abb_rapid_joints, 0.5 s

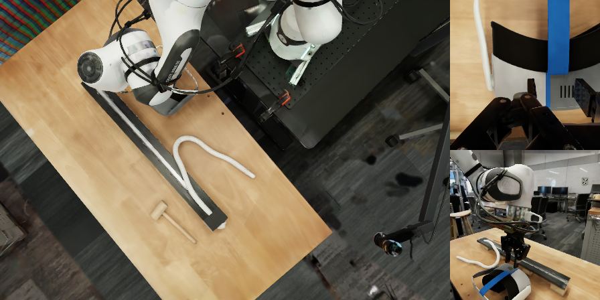R joints -33 16 13 -128 -10 132 -13, 456 -181 112, -22 0 -98, 0 100 0, 41. Camera 456 186 1240, -4 -4 -100, -75 66 0
MoveAbsJ [-33.1,16.0,13.2,-127.8,-9.6,131.7,-12.5], vmax, fine, tool0;
g_MoveTo 41.4;

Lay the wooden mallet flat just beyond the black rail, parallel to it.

MoveAbsJ [-32.8,13.6,13.3,-128.4,-8.6,129.3,-13.0], vmax, fine, tool0;
g_MoveTo 41.7;
